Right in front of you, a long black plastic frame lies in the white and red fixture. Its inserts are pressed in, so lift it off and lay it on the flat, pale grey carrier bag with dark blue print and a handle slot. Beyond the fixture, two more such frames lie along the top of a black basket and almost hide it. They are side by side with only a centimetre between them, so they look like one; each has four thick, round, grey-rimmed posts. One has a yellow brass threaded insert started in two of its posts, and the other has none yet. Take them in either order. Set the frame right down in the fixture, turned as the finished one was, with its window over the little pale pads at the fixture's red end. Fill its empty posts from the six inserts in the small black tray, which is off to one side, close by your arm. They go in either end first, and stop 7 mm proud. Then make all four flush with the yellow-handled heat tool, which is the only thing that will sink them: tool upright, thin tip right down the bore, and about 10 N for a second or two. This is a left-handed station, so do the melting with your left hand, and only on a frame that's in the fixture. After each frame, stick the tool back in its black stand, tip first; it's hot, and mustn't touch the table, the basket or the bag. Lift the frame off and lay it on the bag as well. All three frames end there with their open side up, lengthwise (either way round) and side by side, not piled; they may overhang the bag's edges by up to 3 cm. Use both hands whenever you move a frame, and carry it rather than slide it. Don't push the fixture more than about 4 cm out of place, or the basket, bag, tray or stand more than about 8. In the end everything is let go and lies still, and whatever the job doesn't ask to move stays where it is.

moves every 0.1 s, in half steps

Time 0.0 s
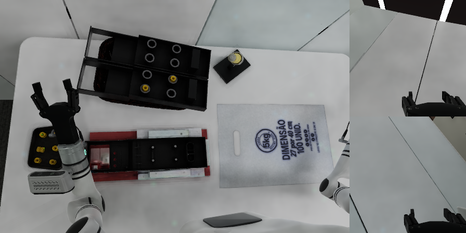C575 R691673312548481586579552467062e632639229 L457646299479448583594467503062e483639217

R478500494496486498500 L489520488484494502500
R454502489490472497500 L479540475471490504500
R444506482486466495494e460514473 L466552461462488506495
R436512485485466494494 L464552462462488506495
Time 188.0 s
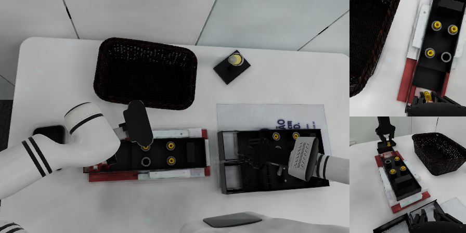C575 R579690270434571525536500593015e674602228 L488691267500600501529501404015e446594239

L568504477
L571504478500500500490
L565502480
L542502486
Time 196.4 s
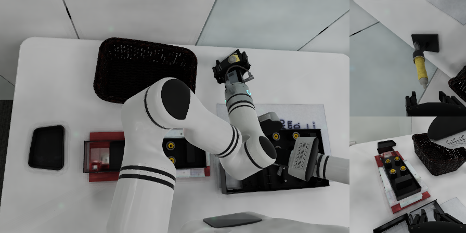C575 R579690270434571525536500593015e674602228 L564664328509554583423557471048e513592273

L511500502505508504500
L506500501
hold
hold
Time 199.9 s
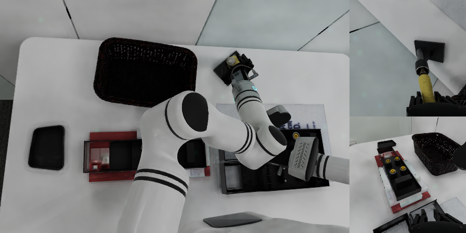C575 R579690270434571525536500593015e674602228 L569671331505560580432560458027e520595270

L465444483485468486490
L465446483483466487490
L467446482482468486490
L467446479484468485490
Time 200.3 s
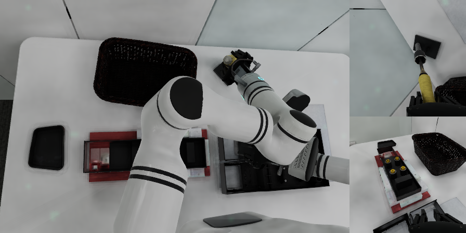C575 R579690270434571525536500593015e674602228 L563661326494571571450559437027e518588273

L466446481484468485490
L472452479482468486490
L473458477482468486490
L477470475483466487490
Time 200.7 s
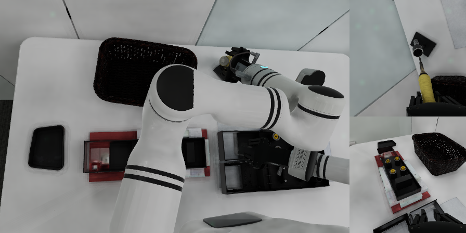C575 R579690270434571525536500593015e674602228 L558653321487580558473554420027e516583274

L478478474483466487490
L483482470482468486490
L481482471482468486490
L483480473480468487490
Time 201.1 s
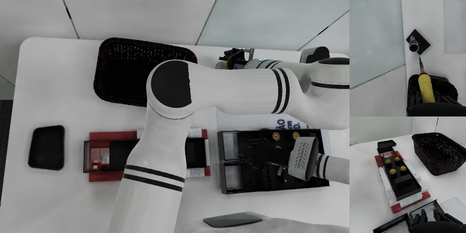C575 R579690270434571525536500593015e674602228 L554650315483589543498544410027e516580274

L483482473480468487490
L483482470482466486490
L483482470482466486490
L483482470482468486490
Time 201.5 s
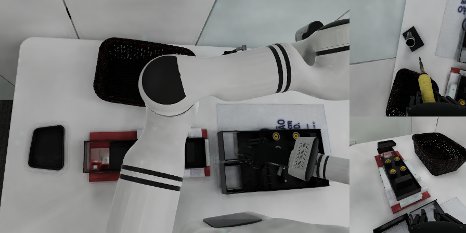C575 R579690270434571525536500593015e674602228 L551646308484595527524530408027e514577274

L481482471480468487490
L480484470480466487490
L481484471482466486490
L483486470480468487490
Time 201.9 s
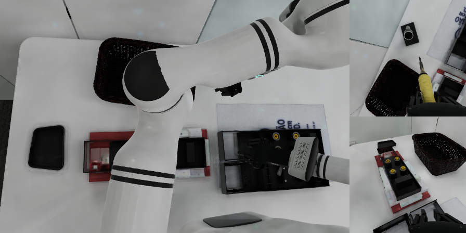C575 R579690270434571525536500593015e674602228 L548643302489599511547515413027e510576275

L481486471480466487490
L483488470482466489490e470486503
L481490471480466490490e467486502
L483490473483466490490
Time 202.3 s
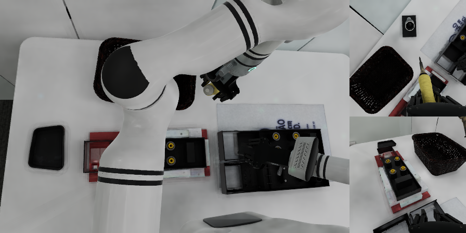C575 R579690270434571525536500593015e674602228 L544641296496600496568500426027e504575275

L481492474481466491490
L480496473481468491490
L480498473482464493490
L480500473481466494490
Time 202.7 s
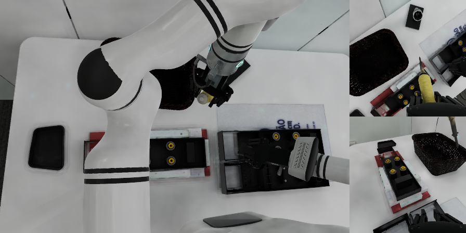C575 R579690270434571525536500593015e674602228 L540640290504599483583488446027e498577276

L480502473479466495490e463498497
L480504473480464497490e459496495
L482502476482464496490
L481506477480466497490
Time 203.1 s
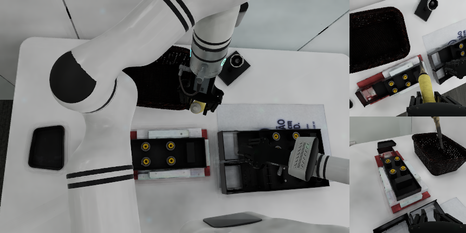C575 R579690270434571525536500593015e674602228 L536641285511595472594481471027e491578275

L479508475480466497490
L481506474480466497490
L480506473480466497490
L478506474480464497490e451506484
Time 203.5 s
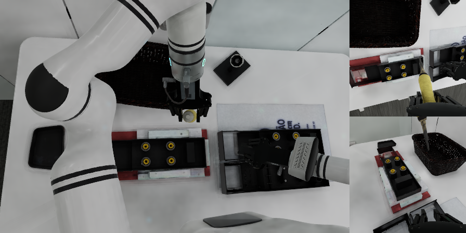C575 R579690270434571525536500593015e674602228 L532643279520590462597477498027e483582273

L478506477482464499490e449504481
L479506481482464499490
L479508481482466499490
L478510484484464499490
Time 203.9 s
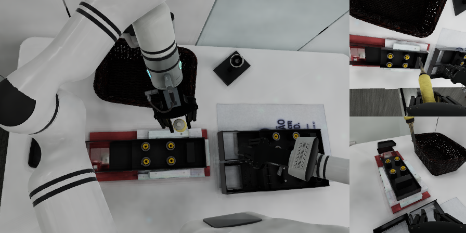C575 R579690270434571525536500593015e674602228 L528645275530585457594480526027e473585269

L476510485484462499490
L475510486486462501490
L474512489487462502490
L475512493488464501490
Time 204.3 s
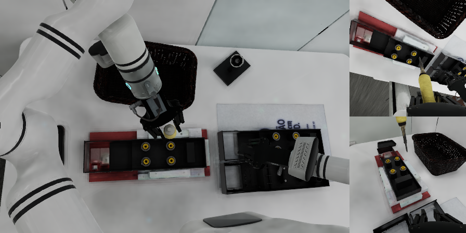C575 R579690270434571525536500593015e674602228 L523648272540582458584485552027e464588262

L472514496488462501490
L470514497488462504490
L468514497488462504490
L472514499490462503490
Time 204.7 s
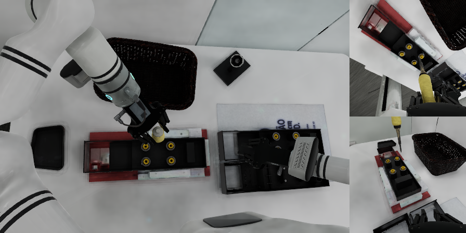C575 R579690270434571525536500593015e674602228 L517651271548580463567493574027e456590255

L472514499490464503490
L482508499494476502490
L490508500497486502490
L497510502498490501490
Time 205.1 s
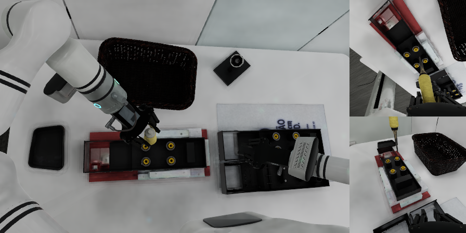C575 R579690270434571525536500593015e674602228 L513653271552579468555498583027e451591249

L494514502497492500490
L494512502497494500490
L496510501498494501490
L498508501500494500490
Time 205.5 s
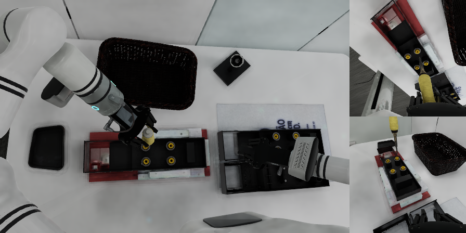C575 R579690270434571525536500593015e674602228 L512656271553579469551499586027e451592248

L497510500500494500490
L496510501498494501490
L497506502
hold
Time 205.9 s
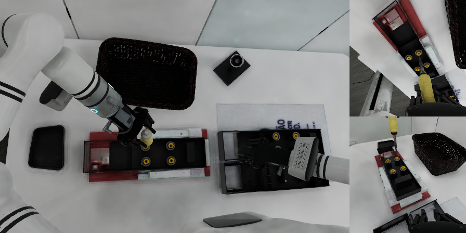C575 R579690270434571525536500593015e674602228 L511657271553579470549500587027e450593247

hold
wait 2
L501504502
L502510499
L500514500
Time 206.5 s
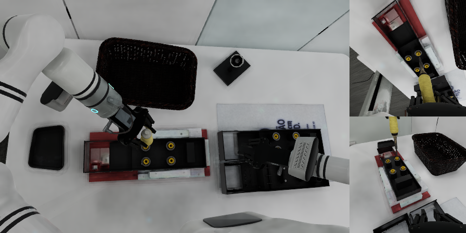C575 R579690270434571525536500593015e674602228 L511658271553579470549500587027e450594247

L500516500
L500516500
L500518500
L500520500
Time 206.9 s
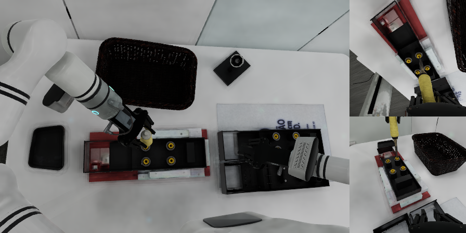C575 R579690270434571525536500593015e674602228 L511662271553579470549500587027e450595246

L500520500
L500512500
L500512500
L500516500
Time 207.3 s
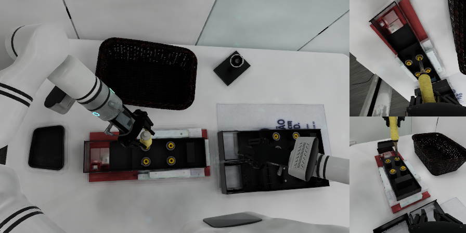C575 R579690270434571525536500593015e674602228 L511665271553579470549500587027e451597246

L503512500
L503512500
L501514502
L500512500
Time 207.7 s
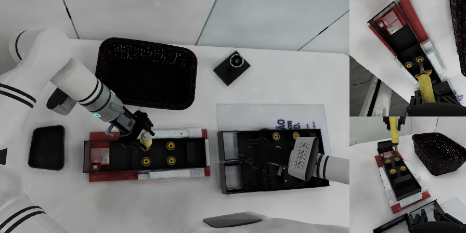C575 R579690270434571525536500593015e674602228 L511667271553579470549500587027e451598246

L500506500
L498504501
L497506502
L497506502
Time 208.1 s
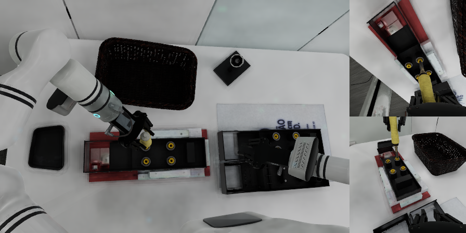C575 R579690270434571525536500593015e674602228 L511668271554579470549500587027e452599246

L498506501
L498506501
L497506502
L497508502
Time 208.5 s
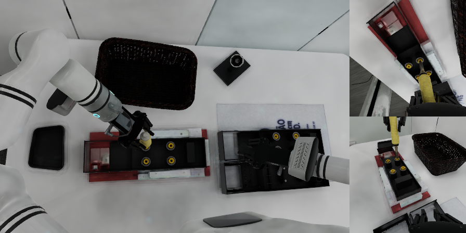C575 R579690270434571525536500593015e674602228 L511669271554579470549500587027e452599246

L497508502
L497508502
L497508502
L497508502
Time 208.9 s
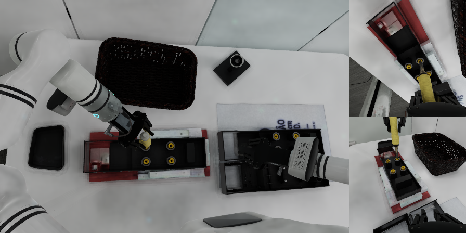C575 R579690270434571525536500593015e674602228 L511669271554579469549500587027e452599246

L497508502
L497508502
L497508502
L497508502
L497508502
L497508502
L497508502
L497508502
L497508502
L497508502
L497508502
L497508502
L497508502
L497508502
L495508504
L495508504
L495508504
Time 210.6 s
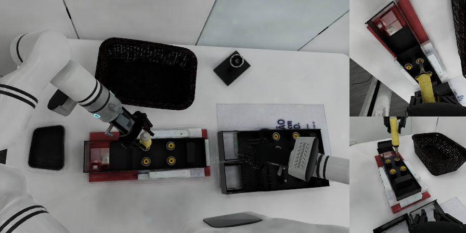C575 R579690270434571525536500593015e674602228 L511670271554578469549500587027e452599246

L495508504
L500500500
L503492498
L502454499
L500418500
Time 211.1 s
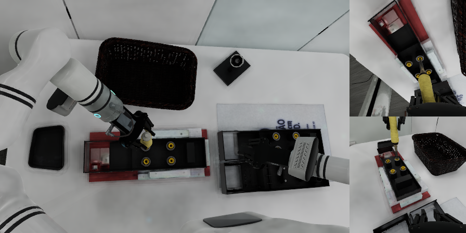C575 R579690270434571525536500593015e674602228 L512664271554579470548501588027e451598246

L527438503
L550478503
L557494503e519518516
L533498501e512516509
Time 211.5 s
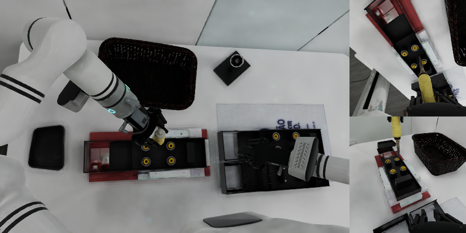C575 R579690270434571525536500593015e674602228 L520659272553579470548501588027e453596249

L527498500
L527498500
L531496502
L524498502
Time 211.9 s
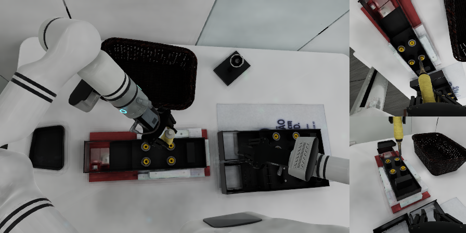C575 R579690270434571525536500593015e674602228 L525659272553579470548501587027e455597251

L518498501
L516498501
L514498499
L513498500
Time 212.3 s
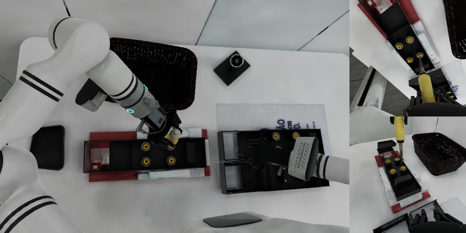C575 R579690270434571525536500593015e674602228 L527658272553579470549501587027e456597252

L512500499
L513500500
L510498500
L506498501
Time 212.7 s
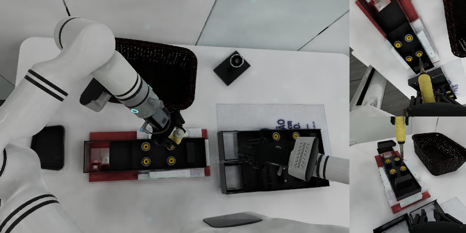C575 R579690270434571525536500593015e674602228 L529658272553579470549500587027e456598253

hold
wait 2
L501506502
L501512502
L501516502
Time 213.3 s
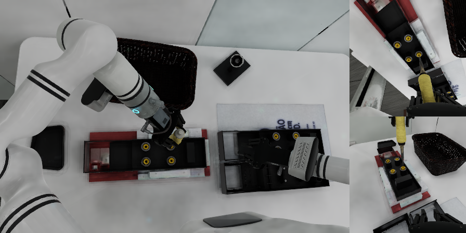C575 R579690270434571525536500593015e674602228 L530660272553579470549500587027e457598253

L500518500
L498520501
L498520501
L500512500
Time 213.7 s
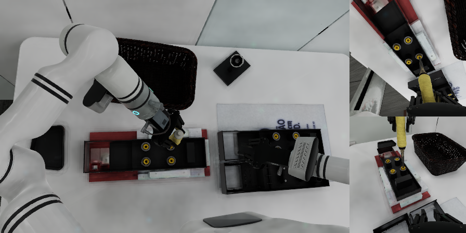C575 R579690270434571525536500593015e674602228 L530663272553579470549500587027e457600253

L500514500
L498518501
L498514501
L500512500
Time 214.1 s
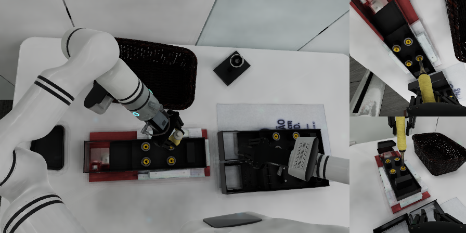C575 R579690270434571525536500593015e674602228 L530666272553579470549500587027e458601252

L500516500
L498512501
L498506501
L497506502
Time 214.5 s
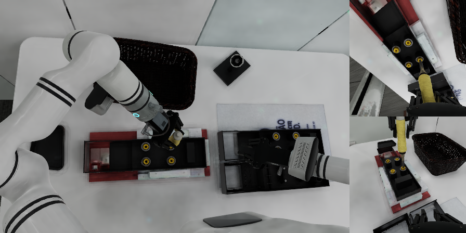C575 R579690270434571525536500593015e674602228 L530668272553579470549500587027e458602252

L496506501
L494508502
L495506504
L495506504
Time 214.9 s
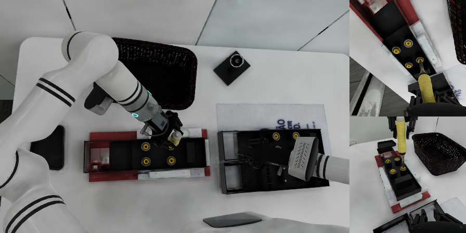C575 R579690270434571525536500593015e674602228 L529668272554579469549500587027e458603252

L495506504
L495508504
L495508504
L495508504
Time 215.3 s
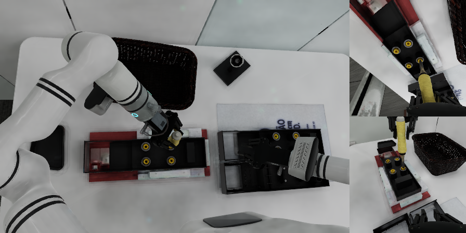C575 R579690270434571525536500593015e674602228 L529668272554578469549500587027e458603252

L492508503
L492510503
L494510505
L495510504
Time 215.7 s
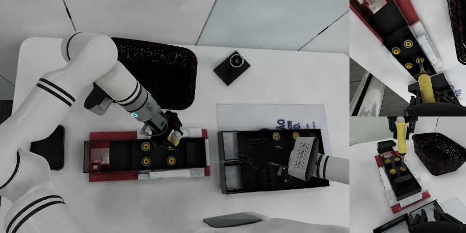C575 R579690270434571525536500593015e674602228 L529669272554578469549500587027e458603252

L495510504
L495510504
L495510504
L494510505
L492508503
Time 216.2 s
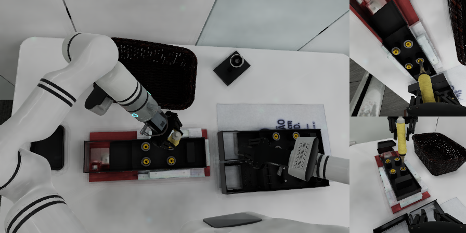C575 R579690270434571525536500593015e674602228 L529669272554578469549500587027e459603252

L494508502
L495508504
L495510504
L495508504
L495508504
L492506503
L492506503
L495506504
L495506504
L492506503
L492506503
L498498501
L502490499
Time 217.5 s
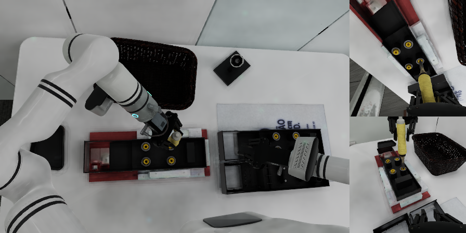C575 R579690270434571525536500593015e674602228 L530670272554579469549501587027e458603252

L502452499
L501418502
L498440484
L497478470
